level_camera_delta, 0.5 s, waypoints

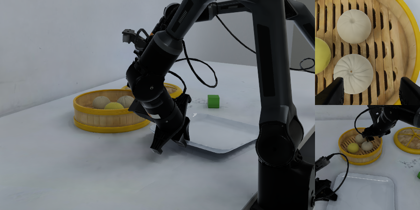R -70 287 1183, -50 86 2, 5 1 100, 53. L 54 357 918, 37 76 53, -48 65 -59, 7. Camera 387, 0 29 96, 100 0 0

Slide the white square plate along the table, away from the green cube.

R502500544495558503487 L470500380501463501493
